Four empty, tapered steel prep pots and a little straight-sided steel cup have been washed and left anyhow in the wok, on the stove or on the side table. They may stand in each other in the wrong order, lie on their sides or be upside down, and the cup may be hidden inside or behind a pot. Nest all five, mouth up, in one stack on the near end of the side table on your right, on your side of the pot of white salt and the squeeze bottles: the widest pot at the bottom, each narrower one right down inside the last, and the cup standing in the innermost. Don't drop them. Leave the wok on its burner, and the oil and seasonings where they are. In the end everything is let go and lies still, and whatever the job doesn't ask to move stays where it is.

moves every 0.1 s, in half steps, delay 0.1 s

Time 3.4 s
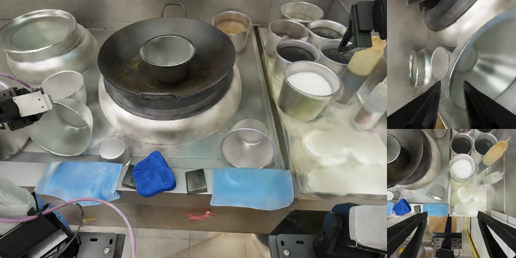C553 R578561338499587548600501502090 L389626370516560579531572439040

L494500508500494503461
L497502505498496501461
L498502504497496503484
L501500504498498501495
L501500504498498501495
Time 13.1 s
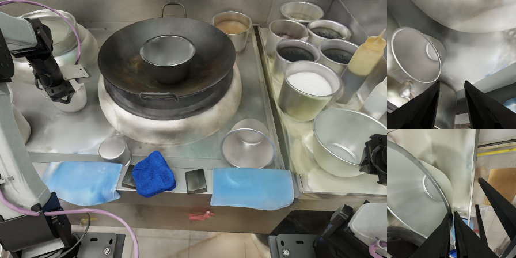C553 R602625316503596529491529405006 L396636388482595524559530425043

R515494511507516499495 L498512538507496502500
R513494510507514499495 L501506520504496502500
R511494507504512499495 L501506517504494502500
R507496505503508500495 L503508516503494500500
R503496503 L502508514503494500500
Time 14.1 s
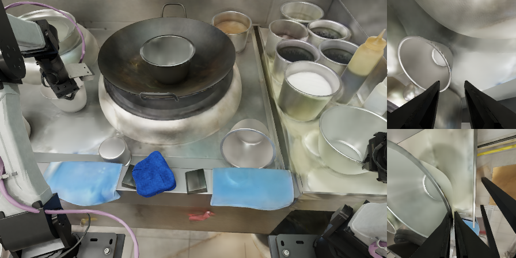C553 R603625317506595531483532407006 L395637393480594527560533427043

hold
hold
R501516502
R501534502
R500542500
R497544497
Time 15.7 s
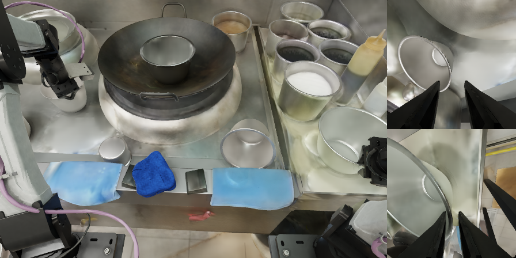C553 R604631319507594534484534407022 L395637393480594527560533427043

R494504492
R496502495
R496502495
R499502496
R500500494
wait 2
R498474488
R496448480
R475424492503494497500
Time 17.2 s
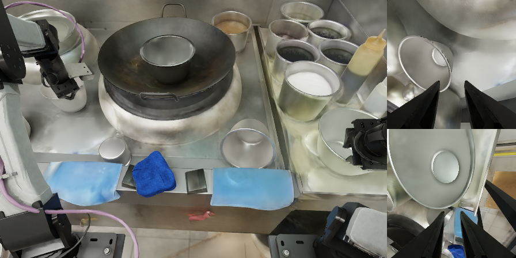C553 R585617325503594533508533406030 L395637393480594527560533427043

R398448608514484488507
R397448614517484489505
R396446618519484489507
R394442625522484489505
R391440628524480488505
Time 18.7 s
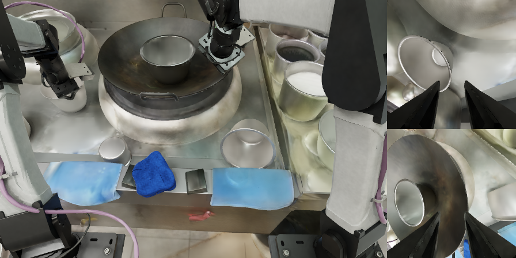C553 R512604389496587549570537439043 L395637393480594527560533427043

R413518577511472491500
R435512556509478492500
R450508543508482494500
R471502525506488495500
R482498516506492498500
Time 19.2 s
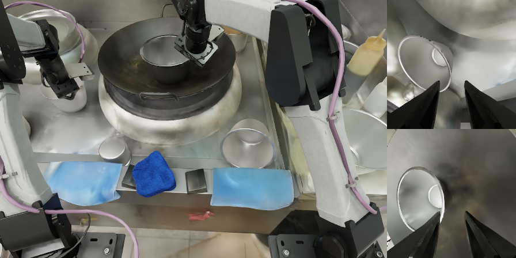C553 R499609399494586551580535451043 L395637393480594527560533427043

R489494509504496499500
R489492509506498500500
R489492512507498502500
R488494510505498503500
R488494510505500503500
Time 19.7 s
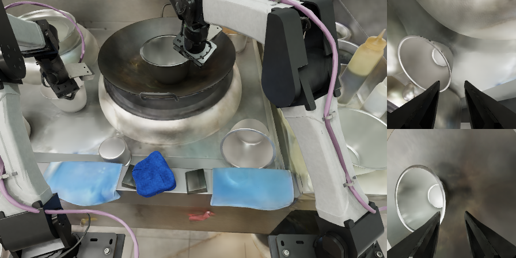C553 R500609399494586551581533452043 L395637393480594527560533427043

R488494510505500503500
R492494509505500503500
R495496507
R498498504
hold
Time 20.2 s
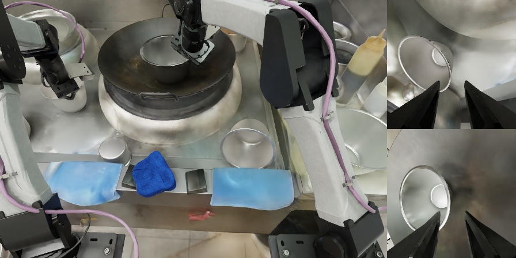C553 R498608401493585553581536454043 L395637393480594527560533427043

hold
R503502497
R503502497
R503502497
R503502497
R503502497
R503502497
R503502497
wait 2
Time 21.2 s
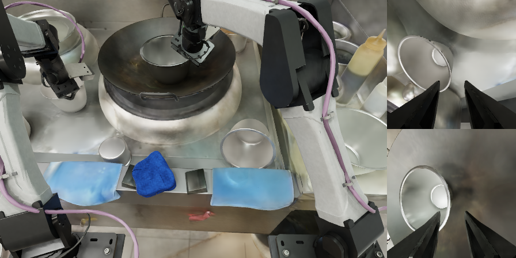C553 R498609400493585553581536453043 L395637393480594527560533427043

R501496502
R501496502
R496514514500500500495
R492532528500500500495
R488546539
R487556540
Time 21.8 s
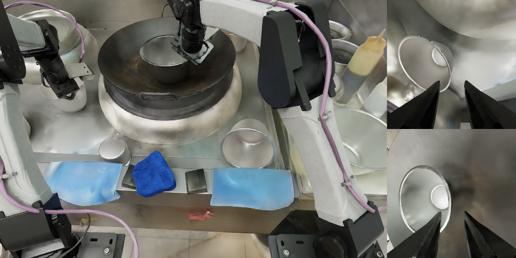C553 R496611403493585553581536454039 L395637393480594527560533427043

R492544531
R497524524
R499504517
R497496515
R496496511503498503462
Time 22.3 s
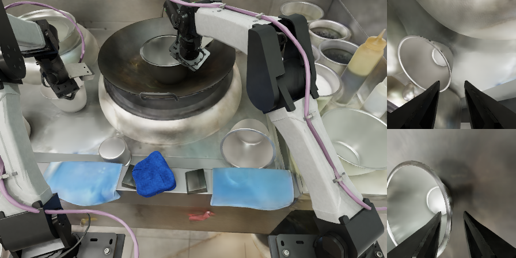C553 R496617405494585552581535453039 L395637393480594527560533427043

R498500510503498503462
R498500510501498502485
R497500508501498502495
R497500508501498502495
R497498505501498502495
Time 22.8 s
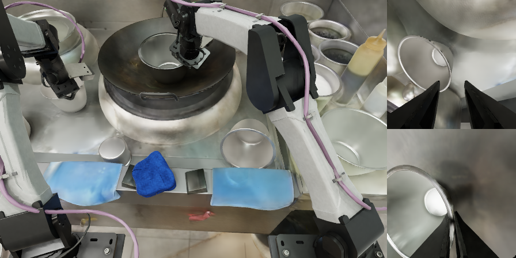C553 R496618406494585552581535453006 L395637393480594527560533427043

R495498504
R497498503
R497498503
R496498501
R496498501
R496498501
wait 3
R500466500
R502432499501502502495
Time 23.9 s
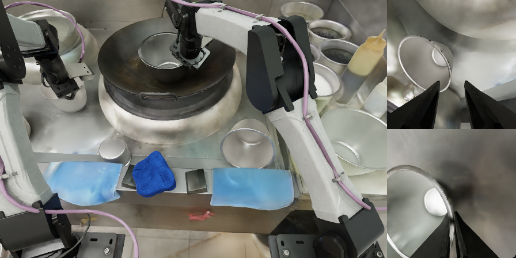C553 R496618407493585552581535454006 L395637393480594527560533427043

R515414490503512503495
R527406479507520505495
R551396461507534505495
R571366450511546507495
R588324443519556510495
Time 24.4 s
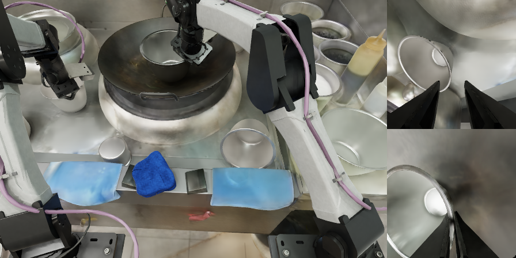C553 R500611402499587548577532445006 L395637393480594527560533427043

R600302438527564513495
R615322423525562510495
R628356409519558507495
R642406395508548501495
R649438388503540497495
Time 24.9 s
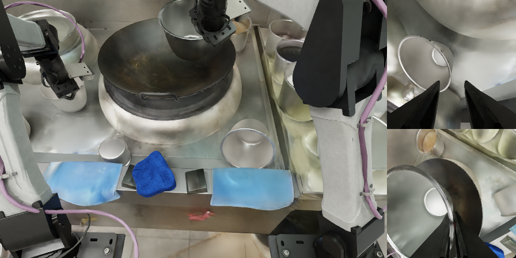C553 R517585387509583555556541428006 L395637393480594527560533427043

R654456382500532494495
R651460379500526494495
R648464381503528495495
R646470381503528495495
R645484384502534496495
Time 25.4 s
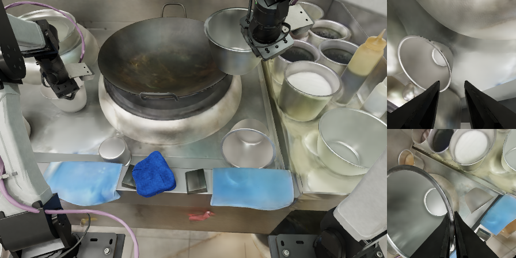C553 R546582364519586547545535418006 L395637393480594527560533427043

R647496382498538494495
R647508385498548494495
R645518384498554494495
R647528385496562493495
R648534387498568491495
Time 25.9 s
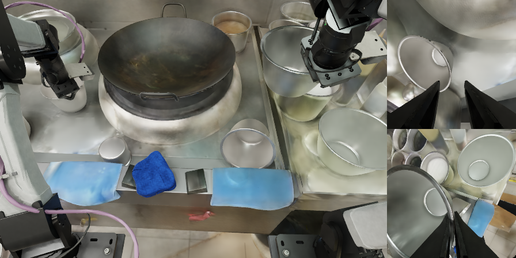C553 R574585344532588536519531407006 L395637393480594527560533427043

R649540391498576491495
R647544392499582490495
R625534412501572489495
R601524430502558487495
R561506458505536488495
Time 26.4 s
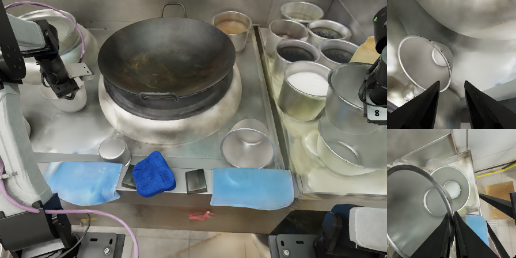C553 R600595325544589512474526407006 L395637393480594527560533427043

R531496478507520489495
R517492486504510489495
R512492487504508489495
R511494485502508490495
R510494484502508490495
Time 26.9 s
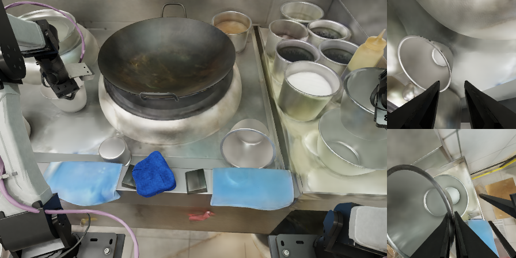C553 R603596325546588511469528409006 L395637393480594527560533427043

R510494484501506492495
R508494488502504493495
R505496493
hold
hold
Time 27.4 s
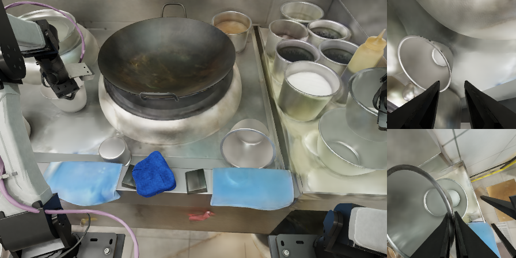C553 R605595323549586511468530410006 L395637393480594527560533427043

hold
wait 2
R498528501
R497556500498500504495
R499594498
R498612504501500507495
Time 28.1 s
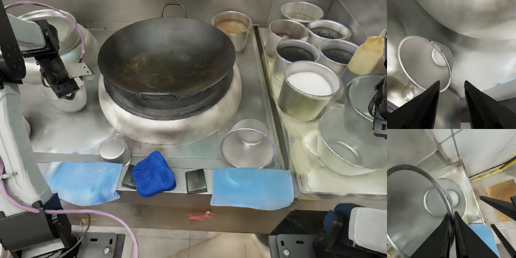C553 R604602321549587509467528410006 L395637393480594527560533427043

R499624511504500507495
R500626518506500508495
R499592527511498507495
R500560531512498505495
R501530526511498504495
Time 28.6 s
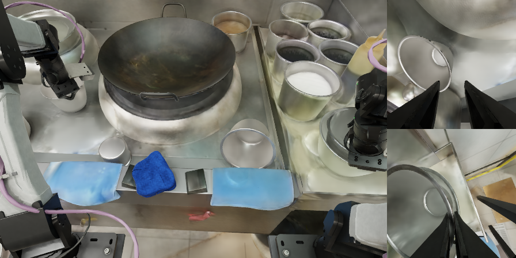C553 R604625319547588506466525409006 L395637393480594527560533427043

R500522521508498503495
R496516514505496506495
R494514508501498507495
R493512504500496506514
R493512504498496507508
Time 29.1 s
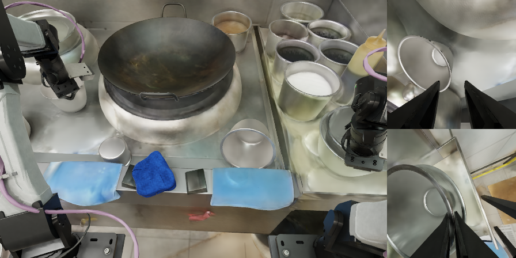C553 R605626322548587510466529411008 L395637393480594526560533427043

R491512502498496507505
R490512498497496508500
R490512498497496508500
R490510498497498505500
R493508498497498505500
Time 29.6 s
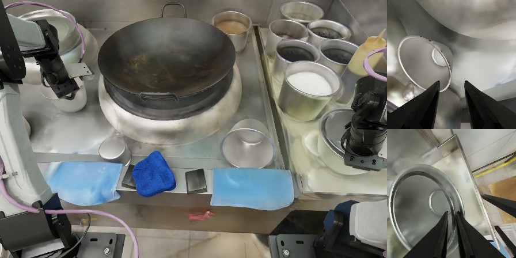C553 R605627323546588511465529411014 L395637393480594526560533427043

R495504497
R496502498
R496502498
R496500498
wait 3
R486476496
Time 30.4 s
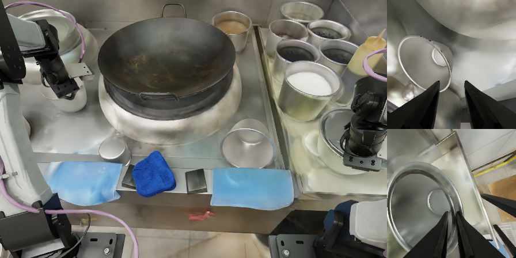C553 R604627323545588511466529411014 L395637393480594526560533427043

R474450494
R458434494494486490500
R449430496490476479500
R448458497479456463506
R454484495469444448506
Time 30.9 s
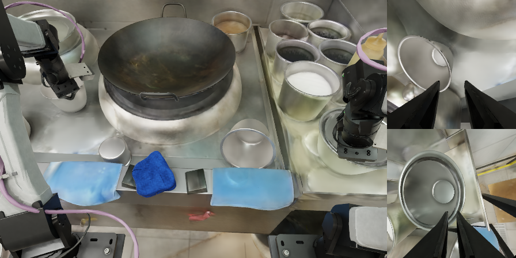C553 R593618325546587517483527405016 L395637393480594526560533427043

R460498500465434438509
R466506500464428431506
R470506505466424426508
R469500516472420427505
R467496526475418427507
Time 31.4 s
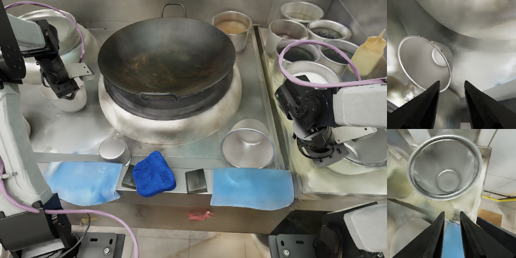C553 R579622326561574528540502408029 L395637393480594526560533427043

R464494531476418429505
R460492534476416429508
R456492535476414429506
R453492535476414431508
R449494539476414431505
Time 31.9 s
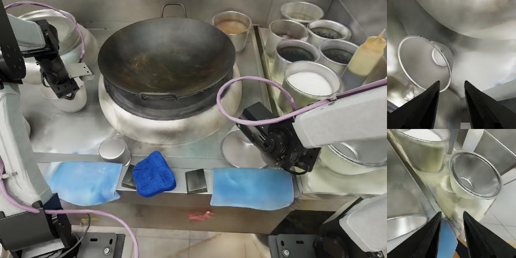C553 R569625330562559552578464449041 L395637393480594526560533427043

R444494540476412431500
R442494539476410431500
R437494540477410433500
R433494542478410434500
R429496543477408436500
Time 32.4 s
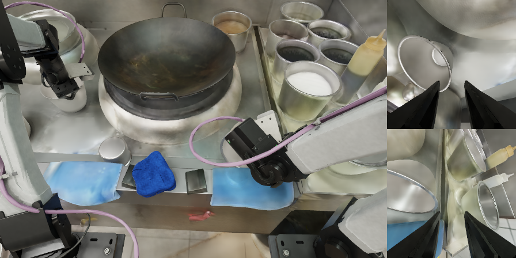C553 R558627335545552572571430506043 L395637393480594526560533427043

R422498541475406440500
R429498534478418450500
R438498529483432459500
R460498518492456472500
R479498510497474484500
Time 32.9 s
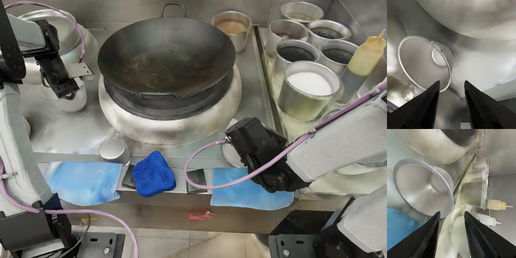C553 R547629340524555580534418546043 L395637393480594526560533427043

R490494506502488493500
R497494505504496499500
R498492504
R500492503505502503500
R501494502
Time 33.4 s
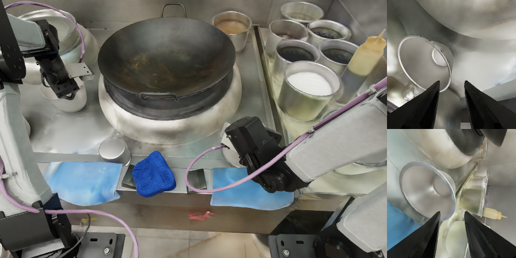C553 R546628341521555581528417549043 L395637393480594526560533427043

R503496500
R503496500
R503498500
R503498500
R506498500
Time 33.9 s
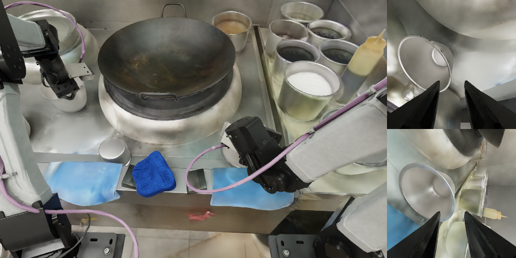C553 R546628341520554582529417548043 L395637393480594526560533427043

R504498499
hold
hold
hold
hold
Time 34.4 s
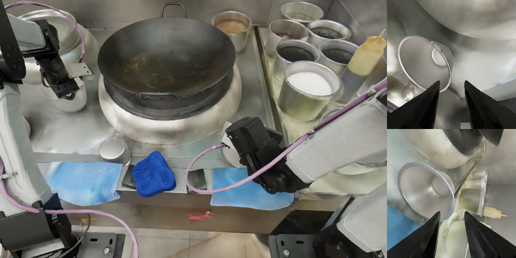C553 R546628341521554582530417547043 L395637393480594526560533427043

hold
R505510522502500499496
R511522543
R512532558
R502530564501494502500
R483510557505490506500
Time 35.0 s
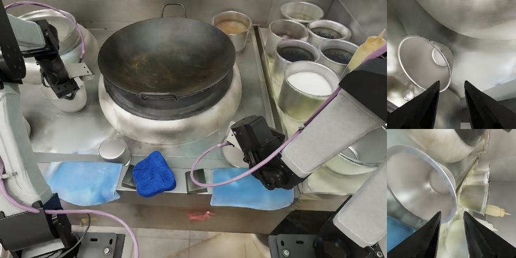C553 R552634346527555579529417547040 L395637393480594526560533427043

R475500548508488506500
R473496531505488506500
R477500519503490503500
R483500514501492502461
R485502513498492501461
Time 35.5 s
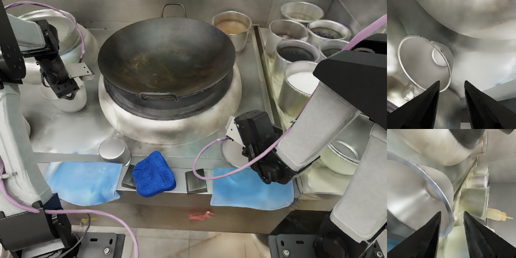C553 R550633350524552582530416545017 L395637393480594526560533427043

R485504510498492501484
R488506508497494500495
R490506506497494500495
R491506505497496500495
R496506501
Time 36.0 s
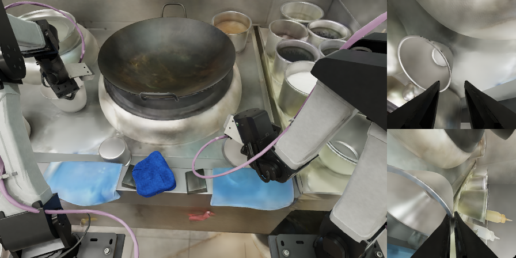C553 R549633352522552582530416545006 L395637393480594526560533427043

R499506498
R500506497
R500504497
R500504497
R500504497
R500504497
R500504497
R500504497
R500504497
R500504497
R500504497
R500504497
R500472497
R502440496
R503394495
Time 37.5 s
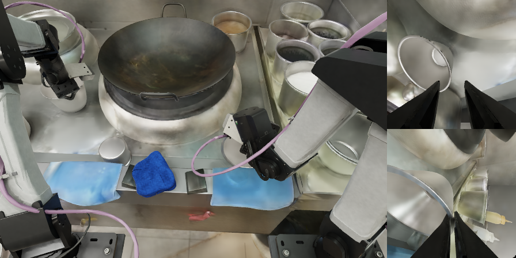C553 R548632351521555581528418549006 L395637393480594526560533427043

R505354503505506503495
R523362515510526518495
R546396514508548530495
R573442496502570546495
R585462480498584557495
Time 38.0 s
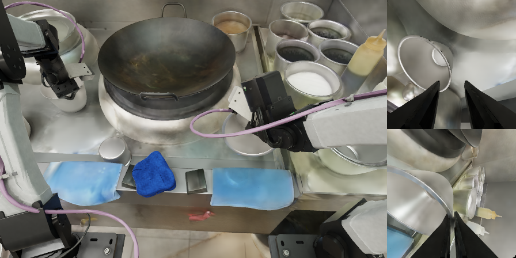C553 R552613352525560576545423546006 L395637393480594526560533427043

R586448471505594564495
R579428472513600571495
R573420472517602572495
R575424468514602572495
R575430462511600572495
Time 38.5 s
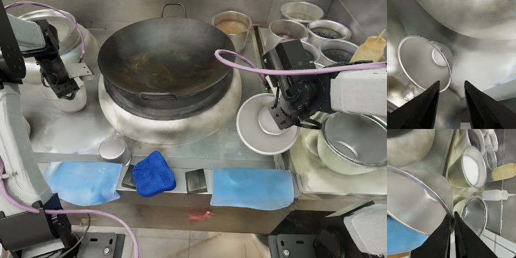C553 R567607345537577553587452509006 L395637393480594526560533427043

R573432462510598570495
R565432463512598569495
R561432464510596567495
R562436465510594567495
R565444463509592566495
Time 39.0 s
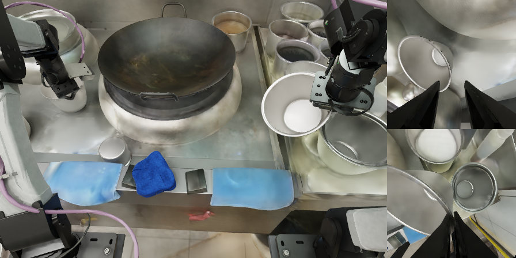C553 R582597337526592530586492449006 L395637393480594526560533427043

R576462459508588564495
R581474457505584564495
R596490452506580563495
R604496453508578562495
R591500462510562549495
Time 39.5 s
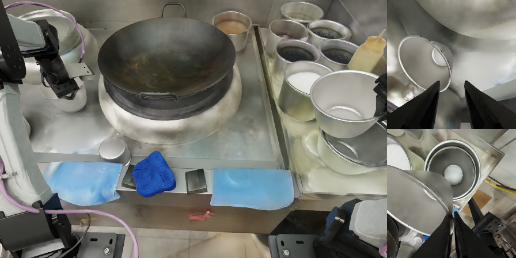C553 R603595326500598518535517408006 L395637393480594526560533427043

R576500475511546538495
R539490496513520518495
R512482508512506508495
R499478514512496498495
R500478513509496495495
